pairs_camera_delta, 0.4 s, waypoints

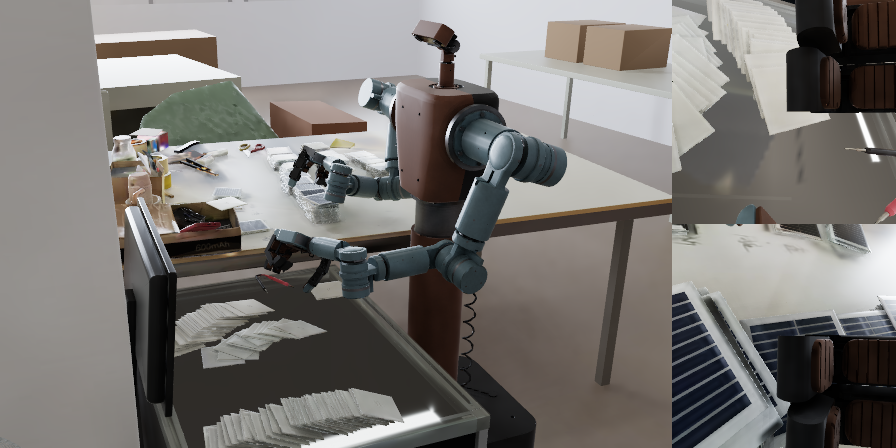R -116 -135 2356, -53 84 13, -16 5 -99, 145, tips -79 -43 124, -125 -204 91, -100 -217 86, -14 -81 62, 5 -92 53. L -114 142 1863, -29 96 0, -80 -24 55, 113, tips -78 58 117, -104 185 107, -79 195 104, -12 83 61, 8 92 53. Camera 838, 0 -94 -34

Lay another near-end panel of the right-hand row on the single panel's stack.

R: rotation rx=+0.0 ry=+0.0 rz=+0.1 grip=-1 middle middle_x=+0 middle_y=+0 middle_z=+0 little little_x=+0 little_y=+0 little_z=+0 | L: position x=-90 y=+34 z=-51 rotation rx=-4.7 ry=-15.1 rz=+0.9 grip=+3 thumb thumb_x=+0 thumb_y=+0 thumb_z=+0 index index_x=+0 index_y=+0 index_z=+0 middle middle_x=+0 middle_y=+0 middle_z=+0 ring ring_x=+0 ring_y=+0 ring_z=+0 little little_x=+0 little_y=+0 little_z=+0
